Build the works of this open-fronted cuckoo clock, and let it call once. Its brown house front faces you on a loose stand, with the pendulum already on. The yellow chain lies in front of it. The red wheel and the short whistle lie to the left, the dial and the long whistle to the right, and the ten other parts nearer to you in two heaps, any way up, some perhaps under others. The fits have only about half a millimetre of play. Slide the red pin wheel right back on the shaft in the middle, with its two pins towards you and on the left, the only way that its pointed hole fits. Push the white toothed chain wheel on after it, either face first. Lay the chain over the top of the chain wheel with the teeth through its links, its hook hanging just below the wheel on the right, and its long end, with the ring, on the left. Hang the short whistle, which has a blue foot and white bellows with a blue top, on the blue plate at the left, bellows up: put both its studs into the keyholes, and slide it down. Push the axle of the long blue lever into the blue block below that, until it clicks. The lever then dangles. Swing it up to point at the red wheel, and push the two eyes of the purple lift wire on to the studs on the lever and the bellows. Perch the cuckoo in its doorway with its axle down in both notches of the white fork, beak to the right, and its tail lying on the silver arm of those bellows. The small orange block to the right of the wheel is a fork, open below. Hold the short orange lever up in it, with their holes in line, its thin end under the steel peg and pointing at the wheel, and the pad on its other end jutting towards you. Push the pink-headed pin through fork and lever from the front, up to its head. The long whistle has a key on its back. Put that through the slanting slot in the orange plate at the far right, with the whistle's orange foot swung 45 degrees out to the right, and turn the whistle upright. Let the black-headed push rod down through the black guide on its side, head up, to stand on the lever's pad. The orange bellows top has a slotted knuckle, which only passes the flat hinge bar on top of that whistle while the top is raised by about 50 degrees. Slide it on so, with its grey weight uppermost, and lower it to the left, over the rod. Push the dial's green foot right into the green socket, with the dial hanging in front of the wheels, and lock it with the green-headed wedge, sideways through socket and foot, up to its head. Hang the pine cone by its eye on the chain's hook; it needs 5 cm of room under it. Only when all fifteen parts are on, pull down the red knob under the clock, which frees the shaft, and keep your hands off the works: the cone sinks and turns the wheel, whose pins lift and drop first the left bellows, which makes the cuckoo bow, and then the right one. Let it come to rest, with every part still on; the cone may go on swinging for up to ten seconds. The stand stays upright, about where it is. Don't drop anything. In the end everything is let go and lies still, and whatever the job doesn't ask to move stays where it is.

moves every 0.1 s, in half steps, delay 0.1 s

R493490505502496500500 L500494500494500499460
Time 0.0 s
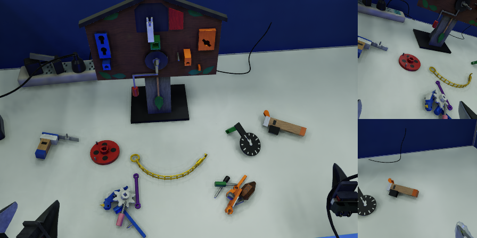C548 R581616328494518598599510504089 L444622313528522593590461482089

R485478513504490502500 L500488500488498499460
R469452529512480505500 L501470506480498500460
R456428542518470506500 L501460512470496499475
R446416557523462506500 L501456528462496500488
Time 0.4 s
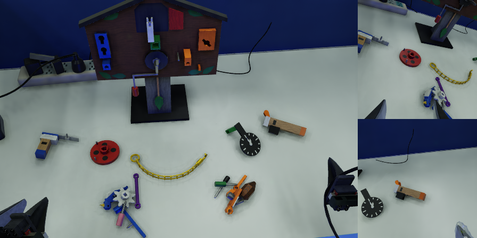C548 R577612333484516597598512514089 L444618314527535590590459488034

R441414564528458505500 L504460541454494501500
R441426568530456505500 L508472559451494505500
R443438567530456503500 L511484569451494509500
R448462561528456501500 L516504578450494513500
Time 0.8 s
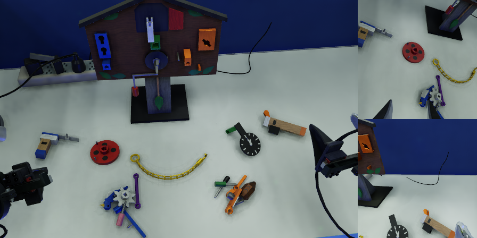C548 R568603347459505591590512541089 L446611326524562574592460504031

R450480555528456499500 L520516582452496515500
R458502542524458496500 L526536585454496517500
R465514531524462496500 L530550585456496520500
R474516515519472496500 L534568578458498522500
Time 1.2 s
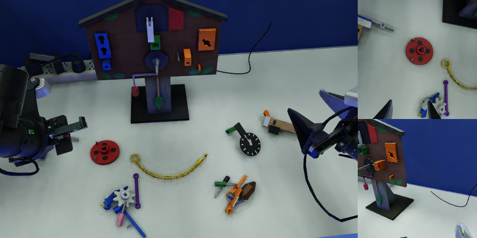C548 R560605357436494577577506564089 L452617345514584552595474516031

R483510504514480497500 L535578572459498524500
R492502499508490499500 L531578553466500523500
L526574539472500519500
L516552522480500514500
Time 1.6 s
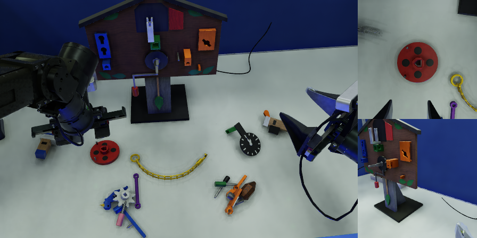C548 R558606358430491571571501570089 L459633358502595531598491519031

L511534511487500511500
L502512502493500505500
hold
L496496498
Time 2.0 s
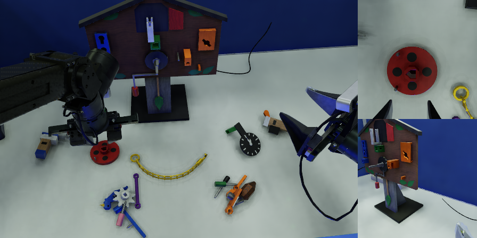C548 R558606358430491571571501570089 L461638359499597525598496519031

L496496498
L496496498
hold
hold
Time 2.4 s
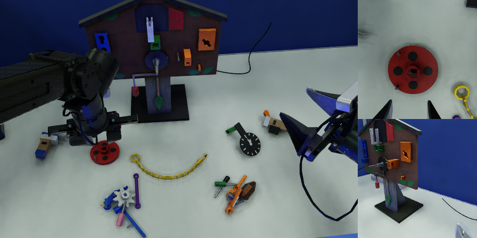C548 R558606358430491571571501570089 L461638359499597525598496519031

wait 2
L500506504
L499514508
L500528516
L500536518502498500500
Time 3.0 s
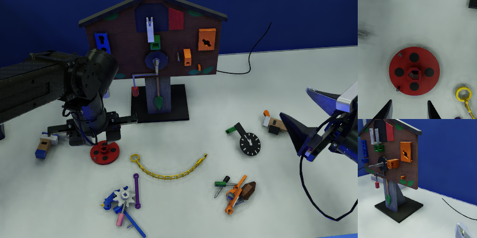C548 R558606358430491571571501570089 L460640360498597525598497520031

L500534518
L501528514
L499524510
L499522508
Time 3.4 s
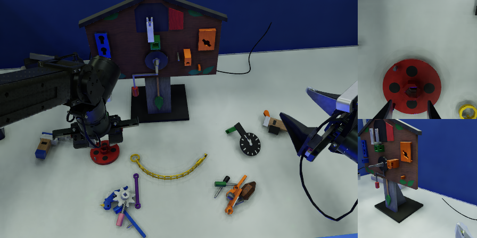C548 R558606358430491571571501570089 L460645363498597526598497521031

L499520506
L500516504
L500516502
L500518502
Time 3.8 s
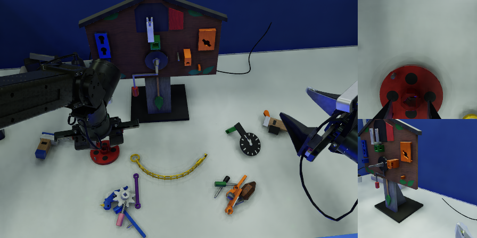C548 R558606358430491571571501570089 L460647364498597526598497521031

L500516502
L500512502
L500510502
L502508500
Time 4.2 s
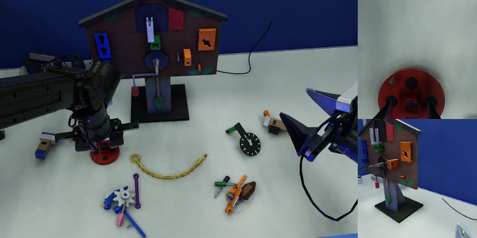C548 R558606358430491571571501570089 L460649364498597526598497521031

L502506500
L502506498
L502506498
L502504498
hold
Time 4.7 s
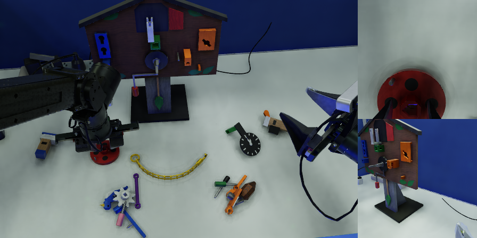C548 R558606358430491571571501570089 L460650364498597526598497521031

hold
L502502500500500500469
L502502500500500500469
L500500500500500500482
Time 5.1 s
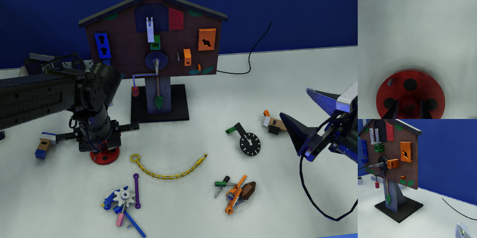C548 R558606358430491571571501570089 L460650364498597526598497521019

L500500500500500500483
L500500500500500500483
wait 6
L500498500
L500494500
L500482496
L501470492
L506452484504500500490
L510436481510500501490
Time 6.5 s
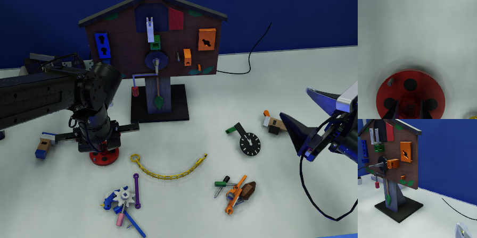C548 R558606358430491571571501570089 L460647363498597525598497520019

L518434484526500505490
L523440488537500508490
L535440508556502508490
L542436522568502507490
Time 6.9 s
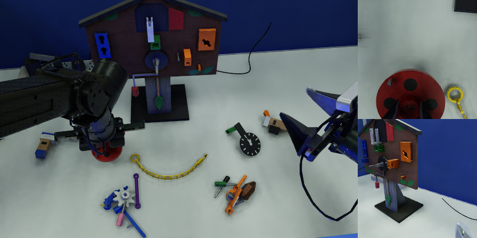C548 R558606358430491571571501570089 L466637358495590544599497516019

L545434531574500507490
L545432533576500508490
L541430528574498505490
L540428526572498505490
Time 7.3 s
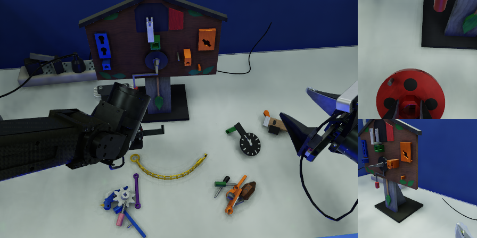C548 R558606358430491571571501570089 L475629361493563578599497511019

L536430524566498505490
L534432522562500504490
L530440517556500504490
L529442513554500503490
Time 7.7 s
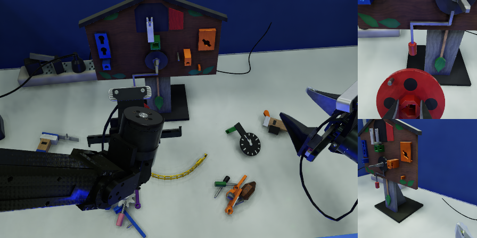C548 R558606358430491571571501570089 L483621364493530595600498508019

L529442511552500503490
L529442511552500503490
L529442509552500503490
L527440509552500503490
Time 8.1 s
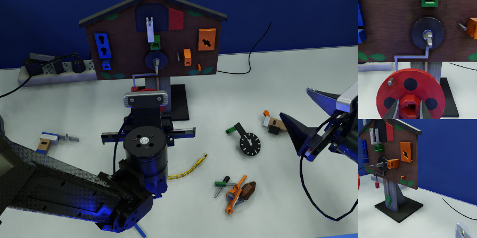C548 R558606358430491571571501570089 L489615366494500600600500506019

L521446514546500501490
L514452518540500500490
L508466525526502501490
L501476528516502502490
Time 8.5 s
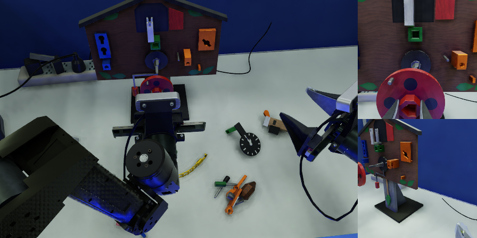C548 R558606358430491571571501570089 L493610369494478597600500506019

L500482524508502501490
L500488518
L503490512
L503492510
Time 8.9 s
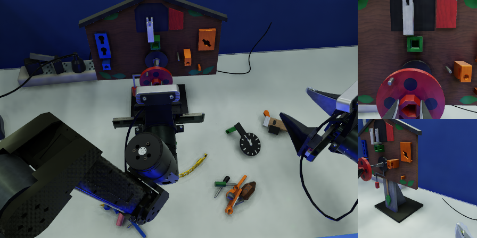C548 R558606358430491571571501570089 L492608373494475597600501507019

L503492506
L504492504
L504492502
L504492502
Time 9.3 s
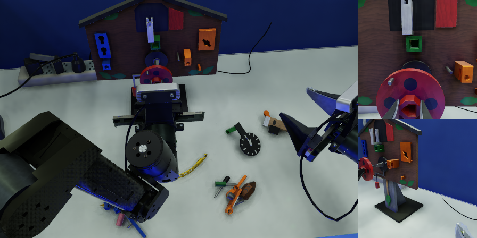C548 R558606358430491571571501570089 L492608374494476597600501507019

L502492500
L502492500
L502494500
L500494500
L500496500
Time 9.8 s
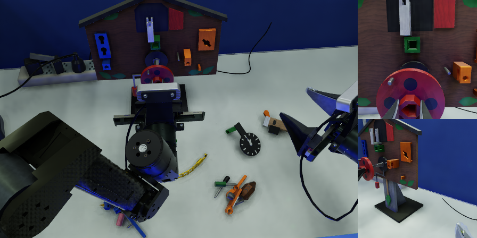C548 R558606358430491571571501570089 L493608374495475597600501506019

hold
hold
hold
hold
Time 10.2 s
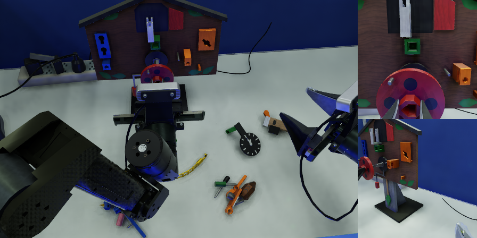C548 R558606358430491571571501570089 L492607374495474597600501506019

L500498500
L500498502
L500498502498500498490
L500498504
L500498504
L498494504
L498496502
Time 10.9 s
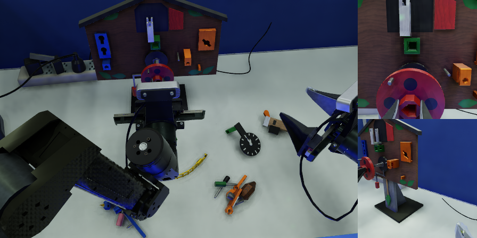C548 R558606358430491571571501570089 L493608374495475597600500505019

L498496502
L500496502
L500496502
L500496502
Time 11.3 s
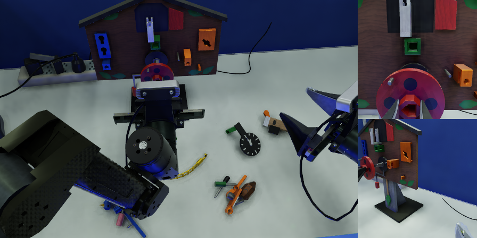C548 R558606358430491571571501570089 L492607375495475597600500506019

L500498504
L500500504
L500500504
L501500508
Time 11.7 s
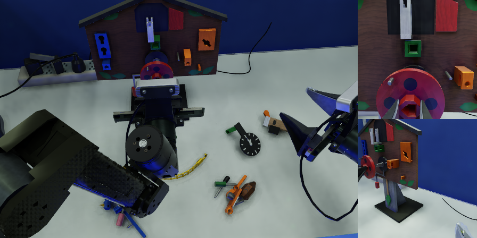C548 R558606358430491571571501570089 L492607375494475597600500506019

L501500510
L501504514
L501506514
L501506510
